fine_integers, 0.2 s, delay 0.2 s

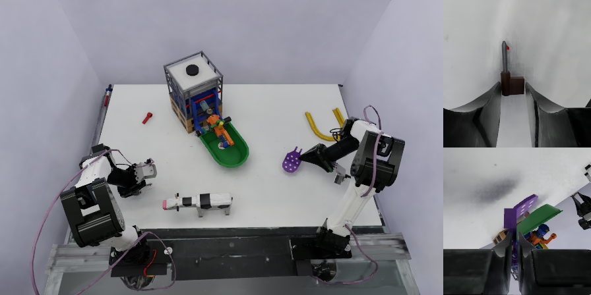R 323 -291 74, -11 67 -74, -71 47 53, 5. L 224 341 42, 16 -48 -86, -95 -30 0, 29. Camera -169 60 981, 52 -3 -86, -3 -100 2
32277,-29052,7362,-11271,25314,10420,453,22355,34096,4159,22371,-16352,6051,2942

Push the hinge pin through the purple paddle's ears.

32277,-29052,7362,-11265,25322,10439,0,22087,33965,5345,22342,-16291,5972,0
